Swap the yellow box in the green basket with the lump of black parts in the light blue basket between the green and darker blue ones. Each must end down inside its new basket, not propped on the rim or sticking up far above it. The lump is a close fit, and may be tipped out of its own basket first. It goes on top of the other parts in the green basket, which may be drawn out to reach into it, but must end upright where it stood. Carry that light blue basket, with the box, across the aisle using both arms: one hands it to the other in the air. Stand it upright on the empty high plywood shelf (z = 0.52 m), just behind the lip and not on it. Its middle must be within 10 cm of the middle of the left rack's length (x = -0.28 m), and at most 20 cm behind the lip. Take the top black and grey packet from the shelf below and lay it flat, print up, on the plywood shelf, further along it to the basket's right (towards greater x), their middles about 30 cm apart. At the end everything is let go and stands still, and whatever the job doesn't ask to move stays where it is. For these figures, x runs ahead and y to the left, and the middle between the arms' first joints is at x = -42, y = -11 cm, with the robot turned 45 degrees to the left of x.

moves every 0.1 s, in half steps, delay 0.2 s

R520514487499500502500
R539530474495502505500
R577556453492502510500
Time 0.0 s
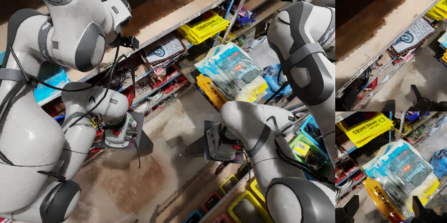C571 R606617375508587549600496491088e573573226 L454620365503588548599503487088e412606229

R610574433489502513500
R631588418487502513500
R636594413487502515500
R638596413485500516500
R636598415485500516500
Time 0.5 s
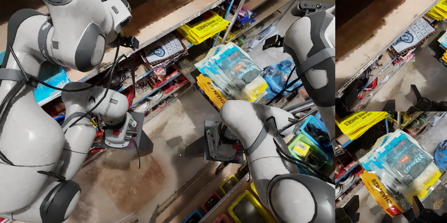C571 R620628366501590544599504488088e573573227 L454620365503588548599503487088e412606229

R639598416483500514500
R643596418483500514500
R649594418481500515500
R655596417481502515500
R657596416478502511500
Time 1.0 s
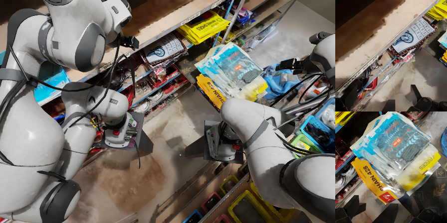C571 R642645351491592538598516486088e575568232 L454620365503588548599503487088e412606229

R656594419476502510500
R650588420471504507500
R644584421466506504500
R641576416457510500500
R636572413448514496500
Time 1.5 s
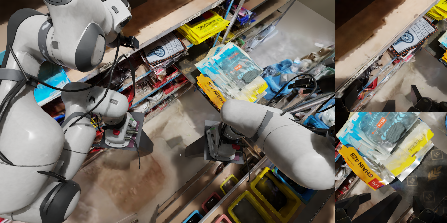C571 R665662335482594529595525479088e588556247 L454620365503588548599503487088e412606229

R630564404438518490500
R624558399429522486500
R617550393420526482500
R610544388413530477500
R595542377410532474500
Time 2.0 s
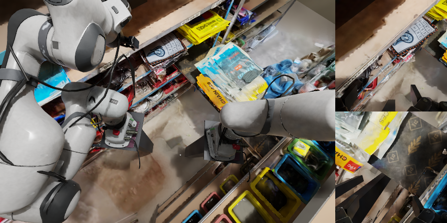C571 R684675318484599502592515463088e600549276 L454620365503588548599503487088e412606229

R579542371411534469500e518566763
R551544357418536464500
R527546344425536458500
R507542336432534454500
R491538336440530454500
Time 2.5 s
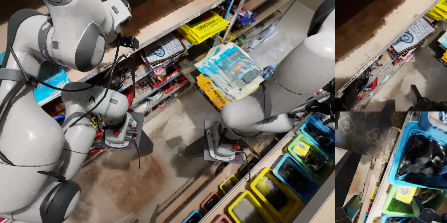C571 R696685294494589454580476445088e603555318 L454620365503588548599503487088e412606229

R487526363452524462500
R489516392462518468500
R499504434474510477500
R506496466484504483500
R509494488493500489500
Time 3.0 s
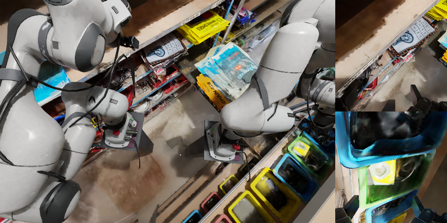C571 R692691272501574433564448444088e604566338 L454620365503588548599503487088e412606229

R507494496498500492500e497500503
R506496499501500494500
R504496499
hold
hold
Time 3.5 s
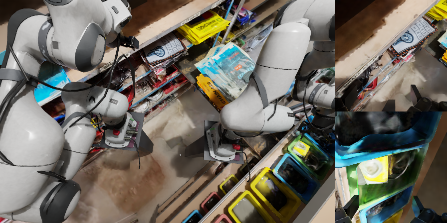C571 R693691269503570429561442446088e603570343 L454620365503588548599503487088e412606229

hold
hold
hold
hold
hold
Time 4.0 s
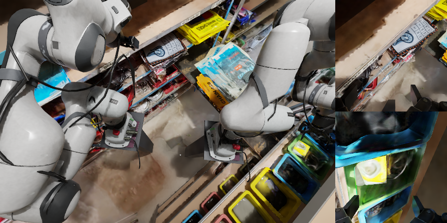C571 R693691269505570429560441446088e604570342 L454620365503588548599503487088e412606229

R504514493503502514500
R508526482504504526500
R517546467505506548500
R526558455507508566500
R529564465521504563500
R525566476533500552500
R512566491542498541500
R499568504545496537500
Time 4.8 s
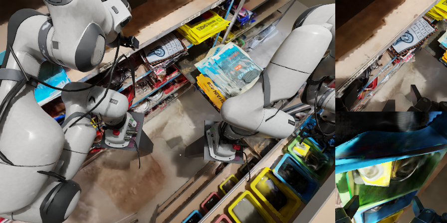C571 R695698262485572432572460443088e619572336 L454620365503588548599503487088e412606229

R492562518548496528500
R491556523548496520500
R491550525546496512500
R493548524545496506500
R495536522534498504500
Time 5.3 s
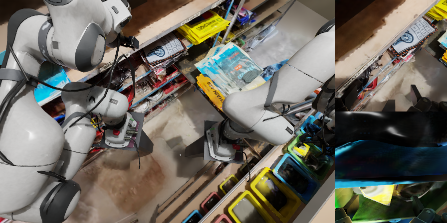C571 R696708260475582449577485438088e631572324 L454620365503588548599503487088e412606229

R494528520524498505500
R492522520515498505500
R492520520513498503500
R492520520511498504500
R492520518511498504500
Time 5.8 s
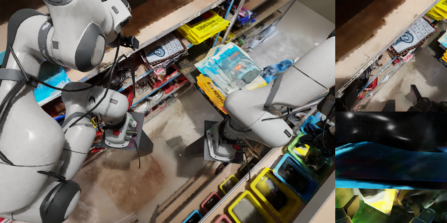C571 R696711260474587459578494437088e633570318 L454620365503588548599503487088e412606229

R493518516509498504460
R494514510507498503460
R498506500502500501460
R497506497500502500460
R497506495498500500460
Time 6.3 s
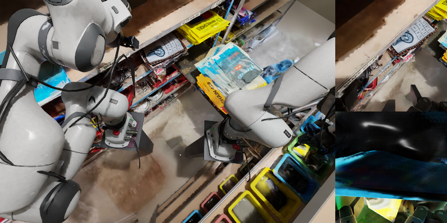C571 R696713263474589463579498438071e634570317 L454620365503588548599503487088e412606229

R496506493498500500460
R496506493498500500460
R496506493498500500460
R496506493
R496506493
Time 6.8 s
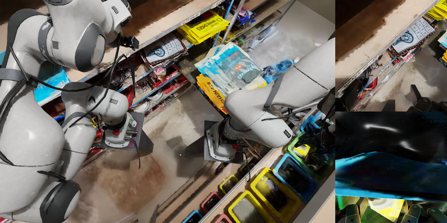C571 R696713264474590464579498438063e633570317 L454620365503588548599503487088e412606229

R496506493
R496506493
R496506493
R496506493
R496506493
R496506493
R496506493
R496506493
R496506493
R496506493
R496506493
R496506493
R496506493
R496506493
R496506493
R489498486489506496490
R481490482480512492490
R479470478466518487490
R476452477456522486490
R482428484447520484490 L526506504500508500500e474484512
R493408496444520478490 L552512511501514498500e461470519
R489384515446512461490 L603524519503530497500
R482366529450504446490 L646536526503540495500
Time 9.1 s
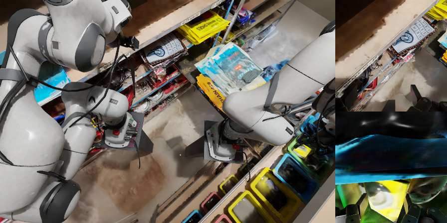C571 R692707261476583450570480431063e625569325 L455620366504587548599503485088e410604231

R471376570464504453490e333440543 L679546528501548496500
R459396614481506463490e344436509 L692552529497552497500
R457420652497510478490 L702556531495556497500
R456428666504516489490 L709560532493556497500
R462436671510518498490 L710560529491554498500
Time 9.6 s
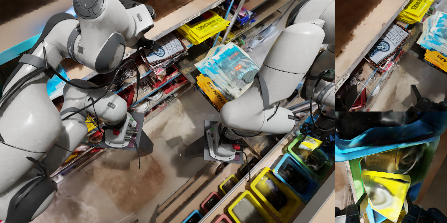C571 R690690272492575434561451437063e606565336 L479625370519584551593502462088e403592239

R467440676513522501490 L712558527492552500500
R474444679517524504490 L709556525490548500500
R477448684518524508490e500482473 L707554526489546498500
R472452687519524510490 L709556525489546498500
R467454686517524510490 L711556525489546496500
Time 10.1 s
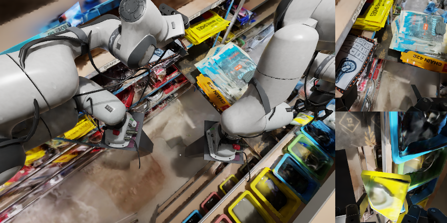C571 R682684303488579440555455430063e594560333 L512634375535583543576502435088e409562263

R453456679517528510490 L713558525489546496500
R441458672516532509490 L715558524489546496500
R426460659514534509490 L713558526489544496500
R414462649512536507490 L714558530489544496500
R397464639512538507490e494476466 L715556532491544496495
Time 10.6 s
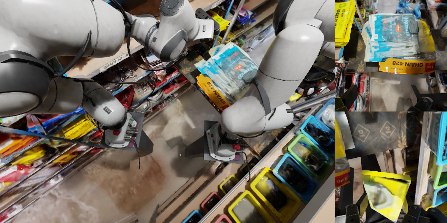C571 R672681339473585455546471416063e595560333 L549643378546584528553499415088e432547297

R382464636512540507490e489468453 L715556532492544494495
R367464634512542507490 L715556532492544494500
R358462631514544507490 L714556530492544494500
R354462624514544507490 L713554526492544494500
R353468618512544507490 L709552523492544494500
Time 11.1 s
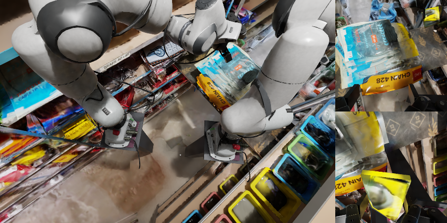C571 R656681363463588470530480407063e593558332 L579652382552585513531496405083e454550320

R376474594510536506490 L679542520493536496500
R398478575507530504490 L649534521495530497500
R436480542505522503490e500478455 L600520516496520499500
R461482519502514501490e506482462 L562508510498514499500
R477480505500510502490 L534498504498508500500
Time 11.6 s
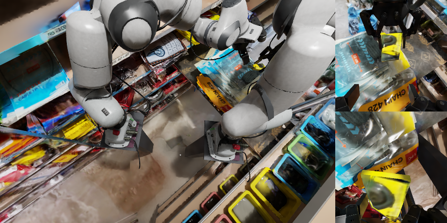C571 R635679383455588485511489401063e589554326 L608661385555583499510492401083e473564338

R484480500499508502490 L518494500500506502500
R485482499499506502490 L512494497
R487482499499506502490 L509494496
R487486499 L510498498
R491488498 L506502499
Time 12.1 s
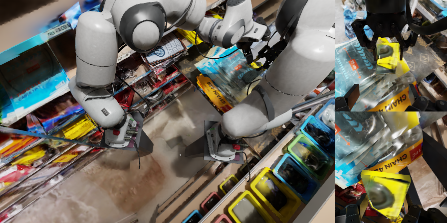C571 R632678385454588488507490401063e590553323 L614661386556583497507492401083e476569341

R495492495 L504504501
R497496495 L500504502
R499500494
R501502494
R499502496
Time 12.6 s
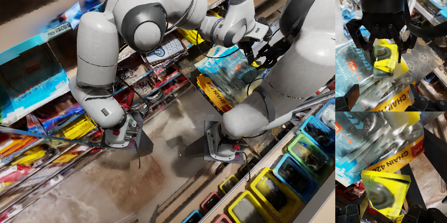C571 R631676385453588490504491401063e590552321 L615661386555583496505492400083e477570342

hold
hold
hold
hold
R504500499
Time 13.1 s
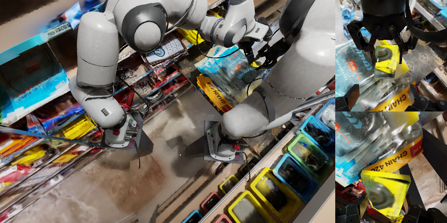C571 R631676385453588489505490401063e590552321 L615661386555583496505492400083e477570342

R504500501
R504500501 L512520499
R504500501 L526540496501500498500
R504500501 L542560494
R504500501 L557574497503498495500
R504502501 L564578504503496493500
L567576505504496493500
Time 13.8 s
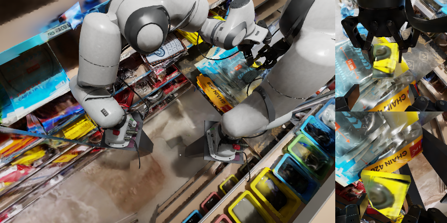C571 R631676384453588489505490401063e590552321 L617667384554584496505492400083e480573342

L553552508503496493500
L540528511503498493500
L525508513503498493500
L518498514503498493500
L513496511503498493500
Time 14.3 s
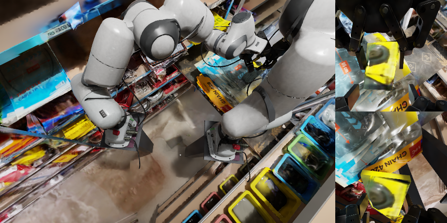C571 R631676384454588488505489401063e590552321 L623677383555584497506492400083e486580344

L512500507503498495500
L510502506501498496460
L507504503501500498460
L504504501500500498460
L504502499500500498460
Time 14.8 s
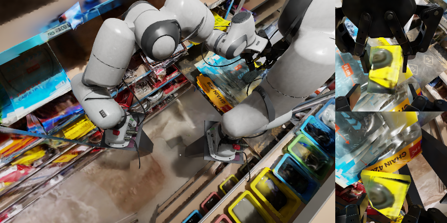C571 R631677384454588488505489401063e590552322 L625676385556583498507493400075e487581344

R494498501 L502502501500500500460
R494498499 L502502500500500500460
R494500499 L502502500500500500460
R494500499
R494500499
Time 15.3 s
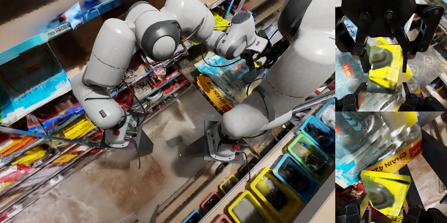C571 R632677385454588488505489401063e590552322 L625677385557582498507493400063e487582344

R494500499
R494500499
R494500499
R494500499
R494500499
R494500499
R494500499
R494500499
R494500499
R494498499
R494498499
R494498499
R494498499
R496498499
R496498501 L502496501
R496498501500500500520 L502496501
R496498501500500500520 L502496501
R496498501500500500520 L502496501
R500500500500500500514 L500496502
R513500501501502496506 L496496499
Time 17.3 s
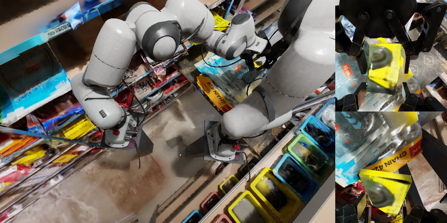C571 R629676384453587488506489401078e590552321 L626677385557582498507493400063e488582344

R521502501 L492496500
R521502501 L491496498
R521504501 L491496498
R519504502 L491496498
R515504501 L491496498
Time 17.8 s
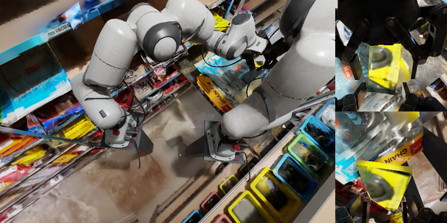C571 R629676384452587488506490401084e590552320 L626677385557582498507493400063e488583344

R510504500 L491496498
R506502499 L491496498
R517476502 L491498498
R530450505 L491500498
R551432500495494497500 L491502498
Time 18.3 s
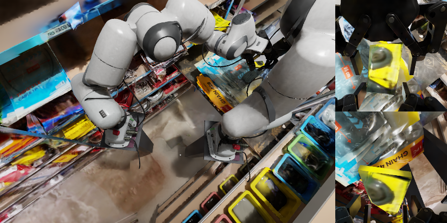C571 R631676385454588490505491401084e590552320 L626676385557582498507493400063e488583344

R563420489493490497500 L491502498
R592444456488476491493 L494502499
R617472428484462485493 L496500501
R636500403479450480489 L472494513500498500490
R645518392476442477495 L448486522500494502490
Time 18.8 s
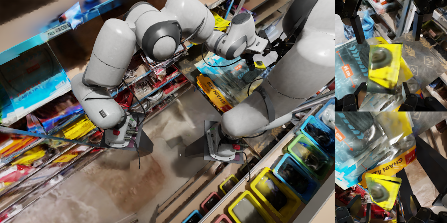C571 R645666381461591483512487402076e592552320 L625676385557582498507493400063e486581344

R651526389474440475491e508522545 L401474541503490503490
R656528394475438473495e509522541 L367462555503484503490
R652534393477438472490 L341454559503482503490
R643540389479440472495 L327450559503480503490
R621552375485446473490 L322448554503482505490
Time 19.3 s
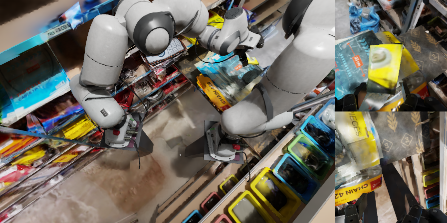C571 R671669362485592464538471412065e594554323 L612674393554584503513495401063e480575344

R601560368492450473494 L323448549505484505490
R575572355498456476487 L328450546505484505490
R552580352507460476492 L334450545505484503490
R531588351513462478487e524474425 L364458534504488501490
R517592352517466477493e528486451 L393464525504492501490
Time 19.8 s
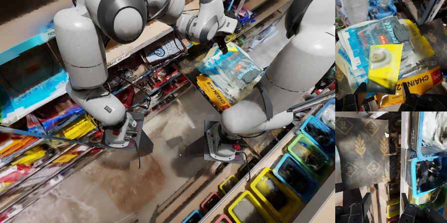C571 R696678338518587455553453430051e596554322 L580666407549586512527498404063e463560339

R510590375520472481490 L442476505
R512582393521478483495 L478486495
R523568421515484486500 L504492489
R536558434509488486500 L514494491499506496490
R532542460500492490500 L517494494499506496490
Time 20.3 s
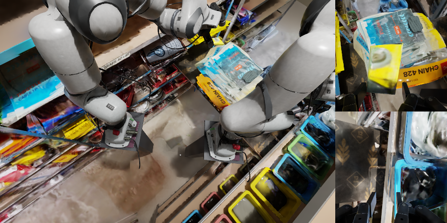C571 R702693313538588471560452435037e601553318 L561661413546587517533501406063e454553333

R521530477494494493500 L518492496499504496490
R514518489493496496500 L516492498
R511508495493498497500 L513492501
R511504495 L509494504
R513500495 L508496506
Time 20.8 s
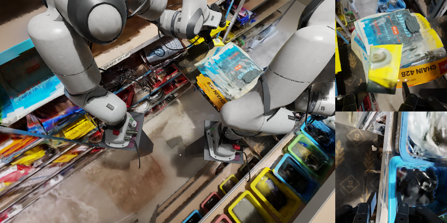C571 R705699307543587475560452436037e607559326 L562661411547587516532500405063e454553332

R511500495 L505500505
R507500496 L503502503
R505502497 L502506500
L502506500
L502506500
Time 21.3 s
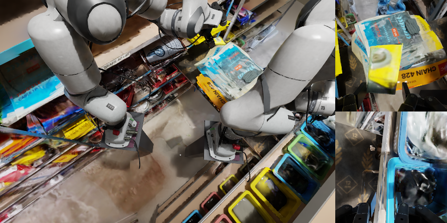C571 R706699307544586474560450437037e607560328 L563660412547586516532500405063e454553332

L502504501
L502504501
hold
hold
hold
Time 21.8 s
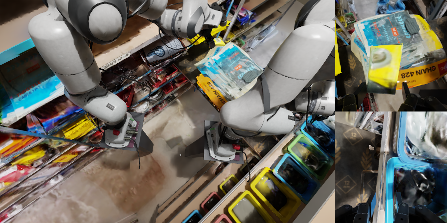C571 R707699306544586473560450437037e607560329 L563661412547587516532500405063e454553332

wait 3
R505512497
R513526493
R520540487
R527548482
R530550479
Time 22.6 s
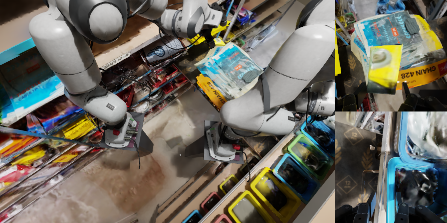C571 R707701307543586474560451437037e609561329 L563661412547587516532500405063e454553333

R532552480
R525538486
R519526492
R512514497
R506506501
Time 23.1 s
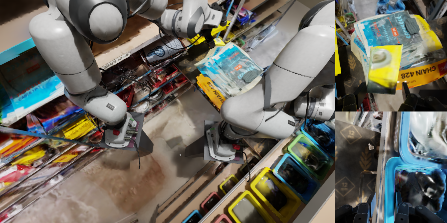C571 R711708303543586474560451437037e617567332 L563661412547587516532500405063e454553333

R504504501
R504502501
R504502499501500498462
R502502500500500498462
R501502498500500498465
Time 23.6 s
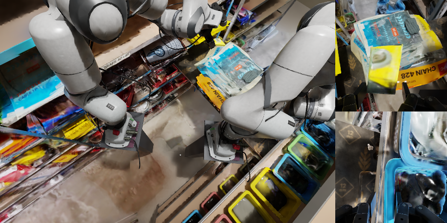C571 R712709304544586474560450437036e618569333 L563661412547587516532500405063e454553333

R500500498500500500474
R498500500500500500482
R496500501500500500483
R496500501500500500483
hold
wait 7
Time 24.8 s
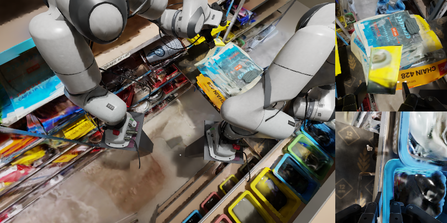C571 R712710303544586474559450437017e618570334 L563661412547587516532500405063e454553333

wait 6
R493488497500500500490
R489476498498500499490
R489454496495500495490
R495434495492500494490
R505416495487500495490
R509408494482502500490
